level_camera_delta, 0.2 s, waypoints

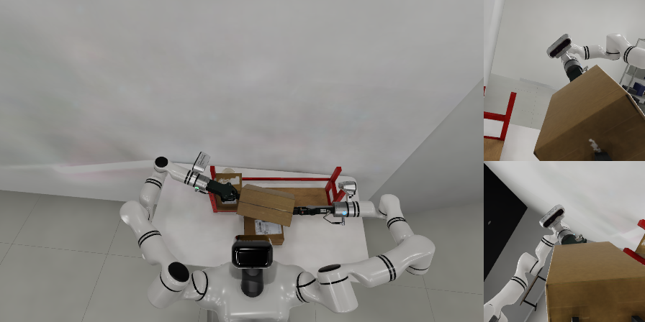R 193 918 381, -99 15 4, 15 84 52, 62. L -20 917 438, 92 28 -28, -19 -31 -93, 0. Camera 1331, -1 83 55, 100 1 0

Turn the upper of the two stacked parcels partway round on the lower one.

R496515492514505499500 L510514491516510504500
